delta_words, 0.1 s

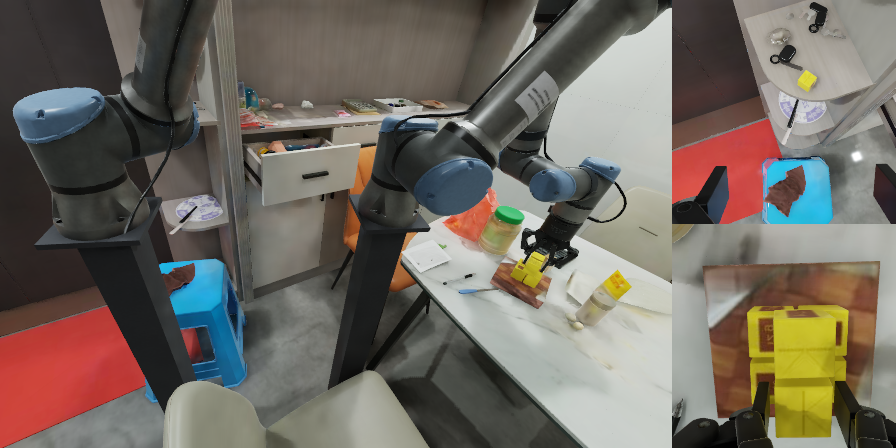R 647 518 631, 0 100 0, 75 0 -67, 42. L -567 -51 840, -11 86 49, 97 -1 23, 87. Camera 620, 6 57 82, 99 -11 0

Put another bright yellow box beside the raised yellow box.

R up 2 tipaway 0 close 1 L open 1
